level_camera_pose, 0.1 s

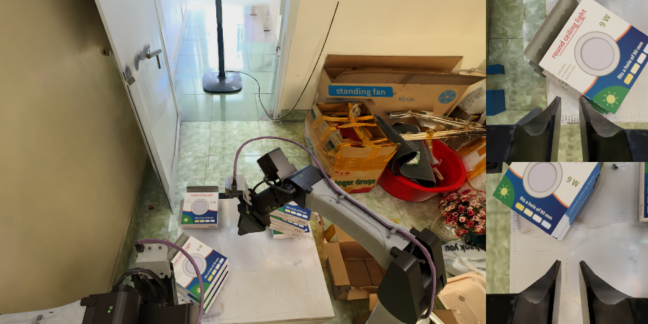R 4 633 319, -78 60 -17, -6 21 98, 17. L -164 639 184, 0 61 79, 100 -5 4, 17. Camera 835, 1 75 66, 100 -2 0
R501658330422560483494521598017 L459660296500561579600495504017

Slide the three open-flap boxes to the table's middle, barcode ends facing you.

R490659328423552463471523593007 L458663293497552586600496507006
